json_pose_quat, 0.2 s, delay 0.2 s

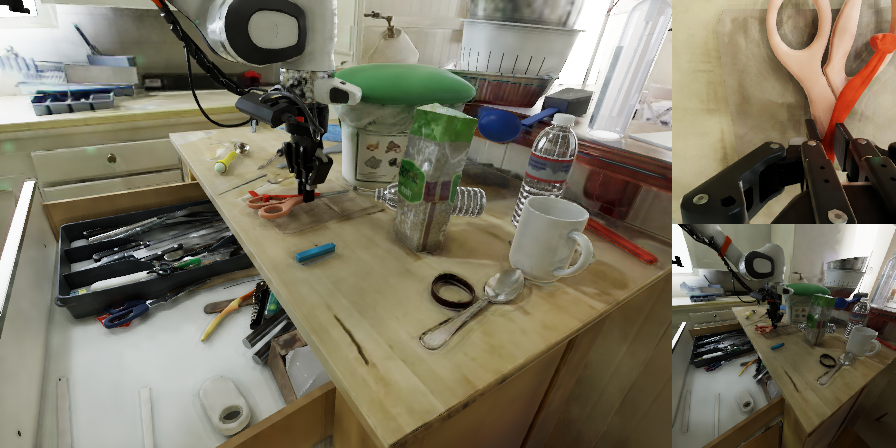R 621 -162 28, -1 -2 -100, 21 98 -2, 17. Camera 193 -634 308, 65 60 -47, 69 -72 4
{"arm": {"position": [0.621, -0.162, 0.028], "rotation": [0.006, -0.104, -0.994, 0.009], "gripper": 0.017}}

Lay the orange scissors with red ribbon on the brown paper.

{"arm": {"position": [0.630, -0.161, 0.016], "rotation": [0.004, -0.095, -0.995, 0.000], "gripper": 0.000}}
